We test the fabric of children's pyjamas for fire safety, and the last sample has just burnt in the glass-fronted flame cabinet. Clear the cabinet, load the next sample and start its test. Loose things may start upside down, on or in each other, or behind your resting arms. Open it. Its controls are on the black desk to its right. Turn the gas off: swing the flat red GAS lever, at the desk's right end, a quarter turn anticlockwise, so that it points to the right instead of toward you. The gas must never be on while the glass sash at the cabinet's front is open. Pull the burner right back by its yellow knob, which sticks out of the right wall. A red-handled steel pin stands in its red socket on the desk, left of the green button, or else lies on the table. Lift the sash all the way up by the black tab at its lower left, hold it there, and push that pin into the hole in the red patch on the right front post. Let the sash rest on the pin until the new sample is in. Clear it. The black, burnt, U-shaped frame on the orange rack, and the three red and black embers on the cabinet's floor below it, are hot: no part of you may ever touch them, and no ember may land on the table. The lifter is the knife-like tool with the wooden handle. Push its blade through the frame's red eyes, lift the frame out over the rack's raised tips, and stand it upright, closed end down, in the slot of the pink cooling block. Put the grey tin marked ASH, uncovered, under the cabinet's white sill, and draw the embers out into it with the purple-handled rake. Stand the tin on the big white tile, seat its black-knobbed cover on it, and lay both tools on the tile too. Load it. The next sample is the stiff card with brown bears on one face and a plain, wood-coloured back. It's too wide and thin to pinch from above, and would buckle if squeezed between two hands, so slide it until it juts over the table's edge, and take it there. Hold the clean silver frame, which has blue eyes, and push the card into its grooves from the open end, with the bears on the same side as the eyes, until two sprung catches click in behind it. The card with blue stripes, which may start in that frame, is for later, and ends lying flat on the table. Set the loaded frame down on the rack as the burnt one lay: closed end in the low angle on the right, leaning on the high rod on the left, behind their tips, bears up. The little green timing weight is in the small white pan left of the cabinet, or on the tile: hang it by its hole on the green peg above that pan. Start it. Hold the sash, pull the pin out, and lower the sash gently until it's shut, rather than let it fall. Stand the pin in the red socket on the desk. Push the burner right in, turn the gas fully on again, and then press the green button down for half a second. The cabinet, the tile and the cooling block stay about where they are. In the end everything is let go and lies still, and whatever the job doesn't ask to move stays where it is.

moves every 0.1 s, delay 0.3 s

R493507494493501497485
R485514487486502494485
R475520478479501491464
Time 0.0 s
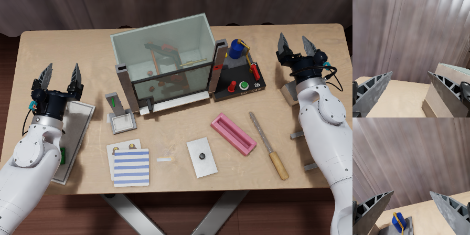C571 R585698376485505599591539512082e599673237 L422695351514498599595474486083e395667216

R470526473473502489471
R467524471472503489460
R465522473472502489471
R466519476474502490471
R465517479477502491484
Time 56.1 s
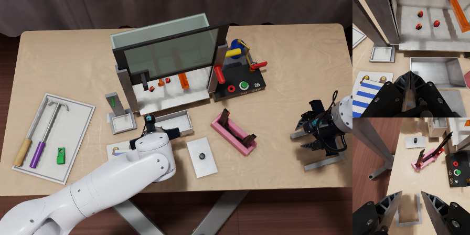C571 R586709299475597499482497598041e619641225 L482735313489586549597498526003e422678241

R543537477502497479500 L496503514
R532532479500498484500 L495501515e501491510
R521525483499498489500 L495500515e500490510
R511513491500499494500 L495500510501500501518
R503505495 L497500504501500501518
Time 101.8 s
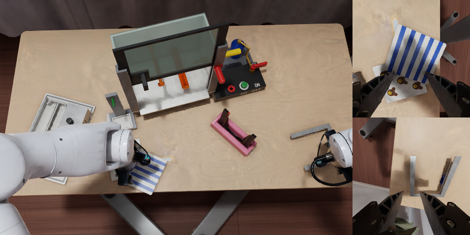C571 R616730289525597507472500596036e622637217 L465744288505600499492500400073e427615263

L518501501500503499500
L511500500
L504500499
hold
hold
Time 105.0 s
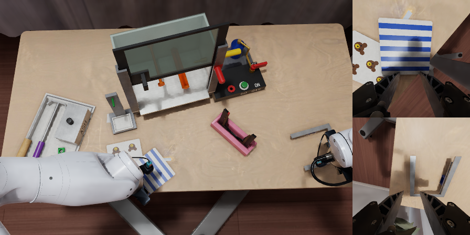C571 R616730289525597507472500596036e622637217 L470746273504600503564500423046e414625258

L520501507500492500500
L519501509500495500500
L518500510
L517500512e511507505
L517500512e511507505
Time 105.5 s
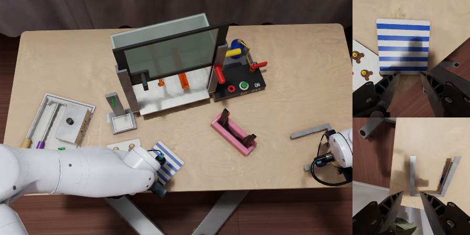C571 R616730289525597507472500596036e622637217 L479746276504600503575500434046e421628262

L516500513500504499500
L514500515501507500500
L513500515501507500500
L514500513500508500500
L508500508500504500500
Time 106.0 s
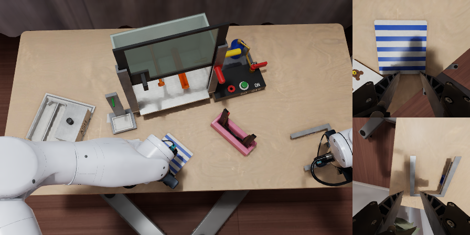C571 R616730289525597507472500596036e622637217 L487746283504600504573500431046e427630265

L504500503
hold
hold
hold
R500512501 L498489499500502500500
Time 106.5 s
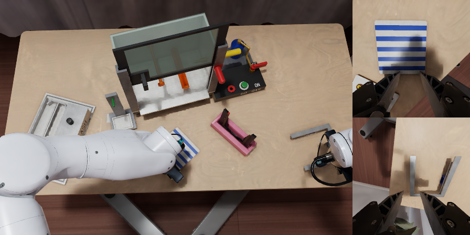C571 R616730289525597507472500596036e622638217 L491746287504600504567500426046e431630266

R501524501 L496478499500503500500
R501529499 L490481506501515502500
R501528499 L485490512502526503500
R502524500 L480497514502529504508e510477501
R502521499 L477499515502531505508e517472502
R501512499 L476498518503533507509
R499505499 L477498517502532506505
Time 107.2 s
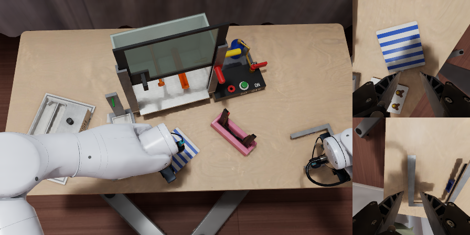C571 R616741290525597508472500596036e621641220 L487740288503600504544502410047e430625266

R500502500499500501464 L477498516502532506507
R500501500500500501464 L476498517503532506505
R500500500500500500479 L477498516503532506507
R499500500500500500488 L477498516502532506505
R500500500500500500488 L478498516502532506507
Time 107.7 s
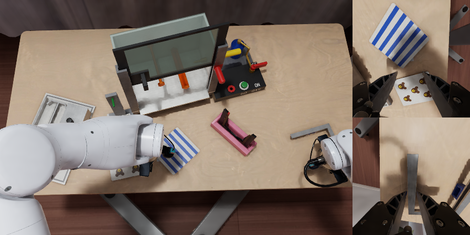C571 R617745290525597507472500596017e620643222 L476740296498600507483507402060e438613266

R500500500500500500488 L477498516503532506505
L477498515502532505506
L477498515502532505500e500494498
L478498516502531505500e499495498
L480498514502529505500
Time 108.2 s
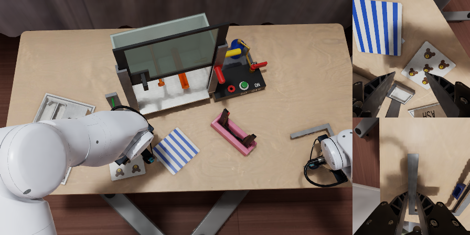C571 R617745289525597507473500596013e620643221 L466739303495599513428506431070e443608266

L483498512502522504500
L487498508501516503500
L492498506501508502500
L496498503
L499499502
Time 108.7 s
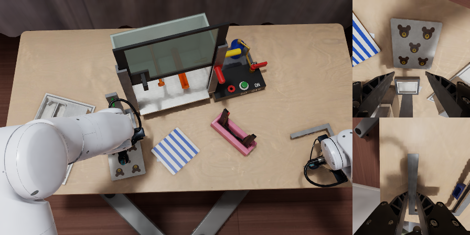C571 R617745289525597507473500596013e620643221 L457739309496598518403501476073e444605265

L499499501
L499499501
L498499501
hold
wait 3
L500510501
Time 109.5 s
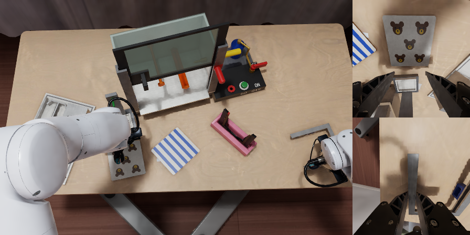C571 R617745289525597507473500596013e620643221 L456738310496598519402500480073e445606265

L500520501500499499500
L500519498
L500513498
L500507494500498500500
L501504488
L501503482499496500500
L501501481499493500500
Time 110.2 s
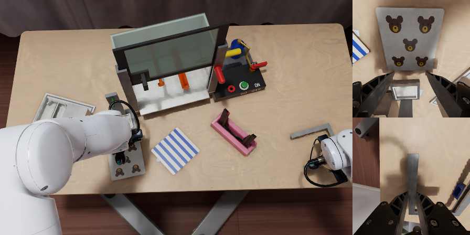C571 R617745289525597507473500596013e620643221 L456744310496598519402501479073e445610267

L502501478499493500500
L502501478499494500500
L503501478499494500500
L503501479499493500500
L504501478499493499500
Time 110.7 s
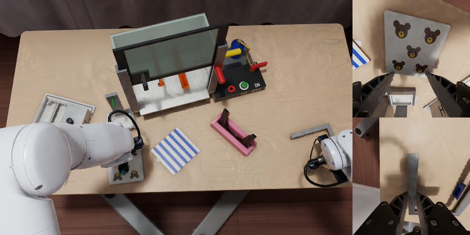C571 R617745289525597507473500596013e620643221 L456745302494598519405500469073e444609266

L504501478499494499500
L505501478499494500500
L505501479499494500500
L504501487499497499500
L502501494
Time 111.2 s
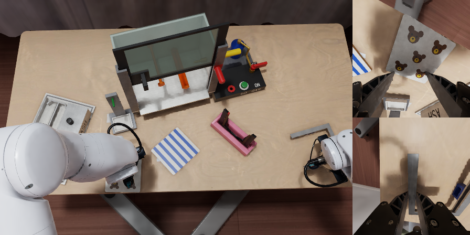C571 R617745289525597507473500596013e620643221 L458745293492598519409500458073e443608266

L501501497
L501501497
L501501497
L501501497
L501501498
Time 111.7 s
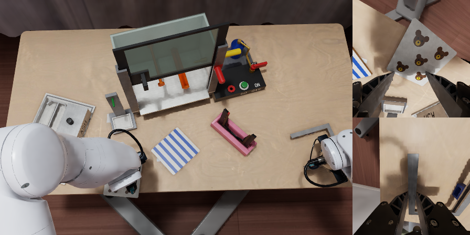C571 R617745289525597507473500596013e620643221 L459745289491598518411501454073e442607265

L501501498
L499491497498500500500
L497481495
L486485491498500499475
L477494482496499497475
L470499477494498498466
L471500478494499498478
L472500479495499498470
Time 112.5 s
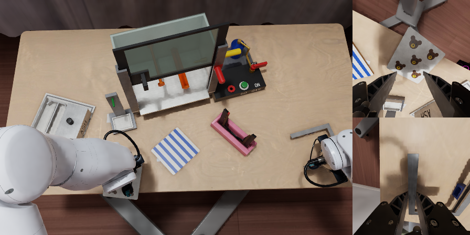C571 R617745289525597507473500596013e620643221 L456741284494599513411500455056e439603263

L471500478494499498479
L479505484496499498482
L486511492499499499492
L494512497
L498510500
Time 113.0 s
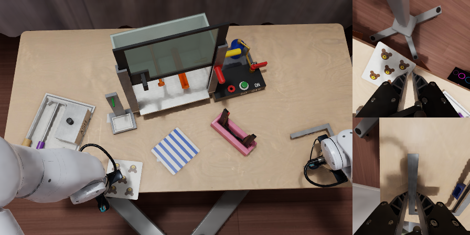C571 R617745289525597507473500596013e620643221 L444742271499600502411500455004e430601259

L504506501
L508503500
L511501497
L512501493
L513501492
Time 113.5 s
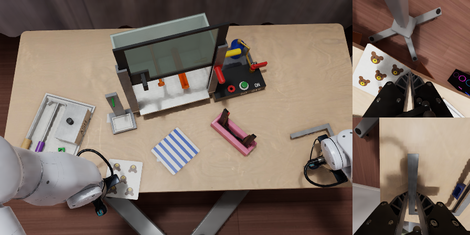C571 R617745289525597507473500596013e620643221 L443746269500600501411500454000e429604260

L513500493
L514501492
L514502492
L514502492
L513501492
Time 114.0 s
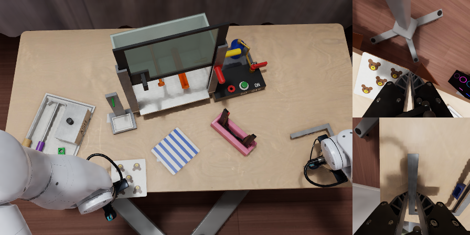C571 R617745289525597507473500596013e620643221 L449746266500600501411500454000e431605262

L513500492
L513500492
L513500493
L513500493
L508500496
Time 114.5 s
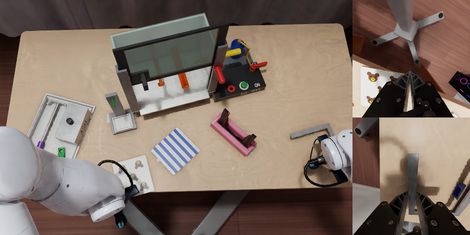C571 R617745289525597507473500596013e620643221 L456747261500600501411500454000e434607263

L502501499
hold
L499500502
L499500502
L499500503
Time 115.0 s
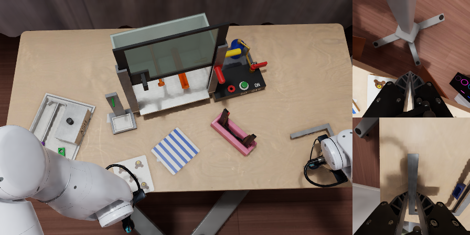C571 R617745289525597507473500596013e620643221 L461747259500600501411500454000e436607264

L499500502
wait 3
L500489505
L499478509
L495484532500503500500
L492494553500505500500
L488498566501504500500
L489499563501505500500
L489501554501504500500
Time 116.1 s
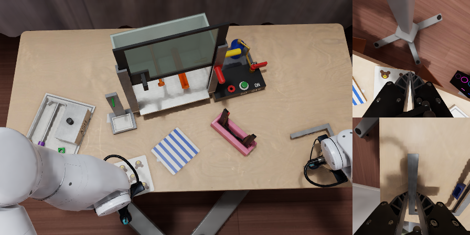C571 R617745289525597507473500596013e620643221 L459741267500600499410500457000e435603262

L491502544500503500500
L494509525
L497515510
L500514498
L500509497
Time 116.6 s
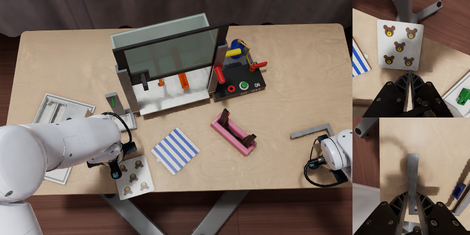C571 R617745289525597507473500596013e620643221 L453741293500600500407500464000e436606263

L500504492500498500500
L500502488500495500500
L500501484500493500500e489499497
L499499485500492500500e488499497
L501499484499491499500
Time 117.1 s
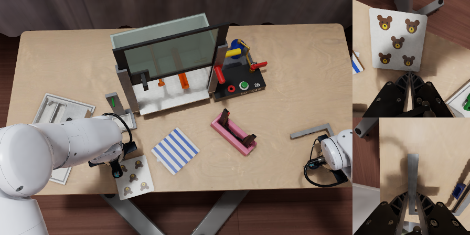C571 R617745289525597507473500596013e620643221 L453746293500600500407500462000e437610265

L501500486499491500500
L501500492500495500500
L501499496
L501500498
hold
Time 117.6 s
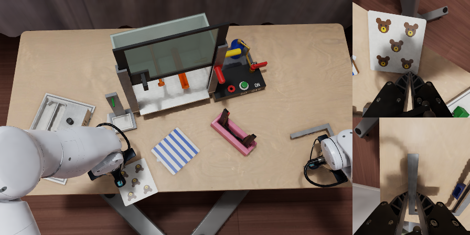C571 R617745289525597507473500596013e620643221 L453746286499600500414499449000e433609264

hold
R499486500 L501484501500501499500
R499471500 L500468502501502499500
R489457502502495503490 L506451502506512496514
R478451501503491506490 L512443497510521493509
R469449500505488508490 L516439494512526491513
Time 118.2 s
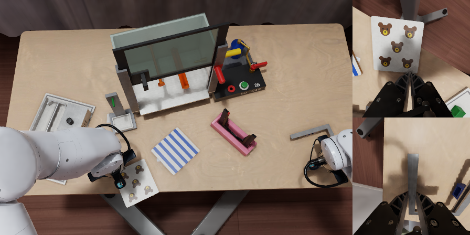C571 R616742289525597506472501596013e621641220 L453742285500600500413500450000e432605261

R463448500506486509490 L517440493513529490507
R458452498505485509490 L517444492514529490514e471467450
R455455499506483510490 L518449492514529489510e468477450
R450461498506481512490 L519455492514529488515
R447465498507481512490 L517460493515529489511
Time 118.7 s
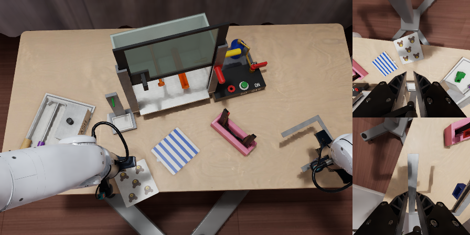C571 R600718288509599514454491588013e623632211 L461714284517597517402518495018e425584243

R443472498507480513490 L518466492514529490515
R440478497507478514490 L518470492514529490510
R438487496507478514490 L518476493514529489513
R436494496506478514490 L518481493513529489509
R435503495506477514490 L516488494513528490505
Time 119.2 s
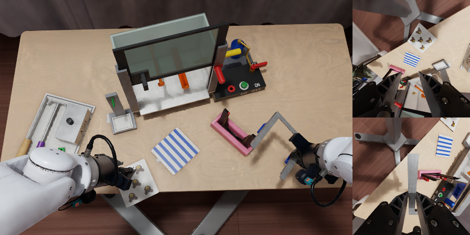C571 R572701285479595521430470565013e623628206 L472693280547585523422528555042e412578223

R434509494506476515490 L515494493513527490500
R435516492504477515490 L513500494509521492500
R437520493504478514490 L509503496506515495500
R439526492504479514490 L505503498503507497500
R441529492504479514490 L501501500e496506502
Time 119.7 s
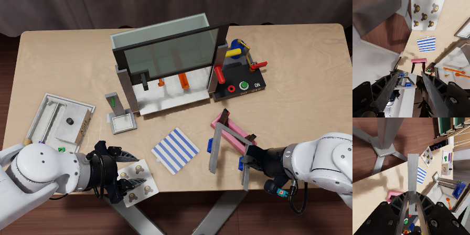C571 R539700282446583516422444528013e622634214 L481685276570570511467518593053e405584221

R454526492502484510490
R465521494501489507490
R481511497500494504490e491519509
R493504497e496510502
hold
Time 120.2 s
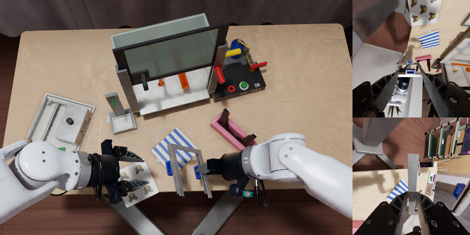C571 R512712278427569500431427497013e617647229 L483686275574567507477516596053e404587224

hold
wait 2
L508507500
L515514499
L516516497
L515515496
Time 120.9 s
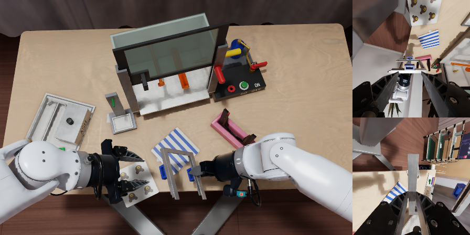C571 R509714277426567497433426495013e615651231 L483686275574567507476515596053e404587225

L513512497
L511510498
L510509499
L509509499
L505505499499500500460
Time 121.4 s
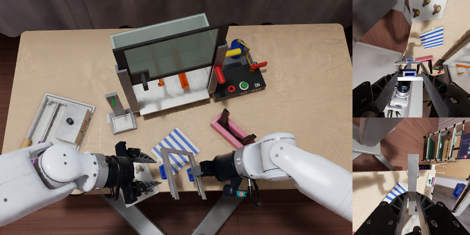C571 R509714277426567497433426496013e615651231 L490693276574567507476515596053e406590233

L502502499499500500460
L501501500500500500461
L500501499500500500467
L500500499500500500467
L500500500500500500467
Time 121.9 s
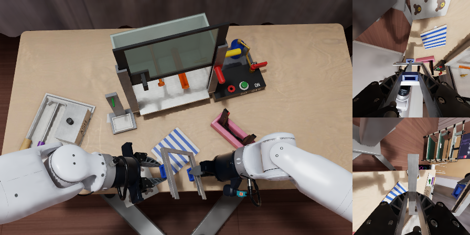C571 R509714277426567497433426496013e615651231 L493695276574567507476516596034e408592237

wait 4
R500499500500500500518
R500499500500500500518
R500500500500500500513
hold
hold
hold
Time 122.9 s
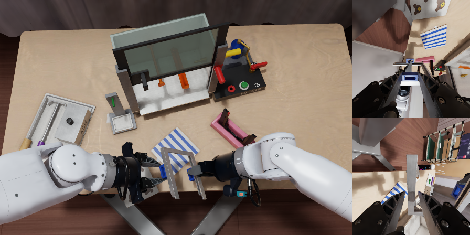C571 R509714277426567497433425496028e615651231 L493695276574567507476516596034e408592237

hold
R509493500
R518485500
R520483502
R518485502
R511491501
R505497501
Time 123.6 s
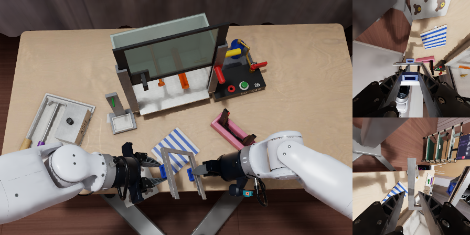C571 R513710277425567497434425496029e616649229 L493695276574567507476516596034e408592237

hold
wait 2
L495498503497493506490
L490497507494487513490
L488492511495482519490
L486489514496478523490
